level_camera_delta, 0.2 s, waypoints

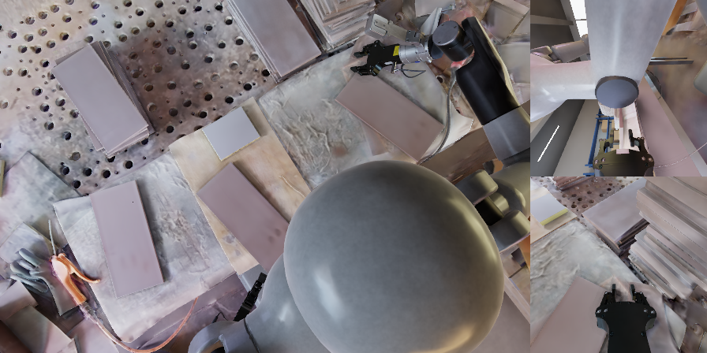R 251 1033 474, -65 74 17, 25 -1 97, 34. L -10 1042 -97, 49 0 87, 0 100 0, 35. Camera 1100, 0 99 16, 100 0 0

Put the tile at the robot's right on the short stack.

R514501496500503500499 L500500500500500500499
